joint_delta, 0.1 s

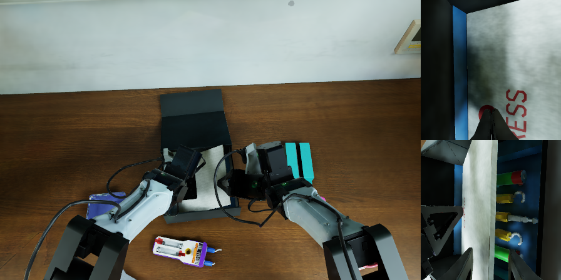R joints 16 105 58 -8 -33 30, 384 -44 89, 32 66 -68, 6 -73 -68, 27. L joints -28 114 73 -29 -13 -30, 401 86 37, 37 4 -93, 8 -100 -1, 0. Camera 60 -7 941, 47 0 -88, -3 -100 -1

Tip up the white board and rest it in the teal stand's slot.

R501505496513504504499 L502504503495510501500
